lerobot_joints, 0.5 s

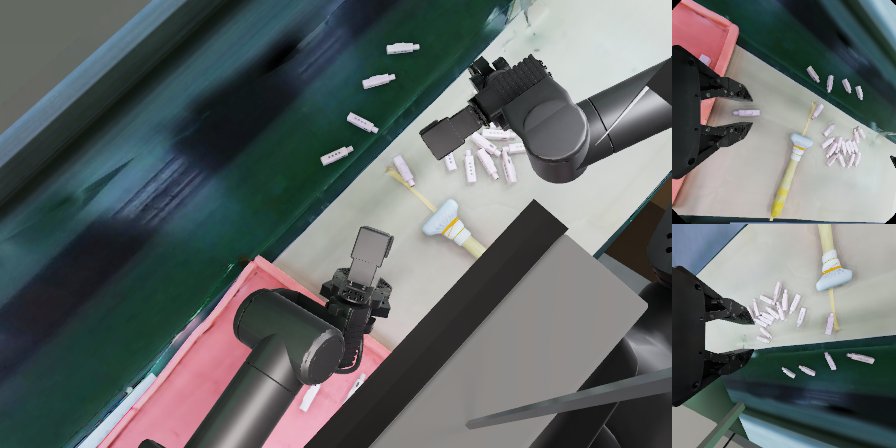R joints -49 -78 83 -137 32 80 67, 364 -421 154, 23 -36 -90, 94 -15 31, 49. L joints -52 25 -84 -109 76 60 30, 307 -86 48, 19 -43 -88, -92 -40 0, 42. Camera 160 135 1331, 18 -19 -96, -73 -69 0
{"right_j1.pos": -49.5, "right_j2.pos": -77.7, "right_j3.pos": 83.0, "right_j4.pos": -136.9, "right_j5.pos": 32.1, "right_j6.pos": 80.3, "right_j7.pos": 66.6, "right_grip.pos": 45, "left_j1.pos": -52.1, "left_j2.pos": 25.1, "left_j3.pos": -83.9, "left_j4.pos": -108.9, "left_j5.pos": 75.6, "left_j6.pos": 60.2, "left_j7.pos": 29.7, "left_grip.pos": 39}

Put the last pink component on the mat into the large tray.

{"right_j1.pos": -49.5, "right_j2.pos": -77.7, "right_j3.pos": 83.0, "right_j4.pos": -136.9, "right_j5.pos": 32.1, "right_j6.pos": 80.3, "right_j7.pos": 66.6, "right_grip.pos": 47, "left_j1.pos": -50.1, "left_j2.pos": 23.6, "left_j3.pos": -86.1, "left_j4.pos": -105.0, "left_j5.pos": 71.1, "left_j6.pos": 56.8, "left_j7.pos": 27.8, "left_grip.pos": 30}
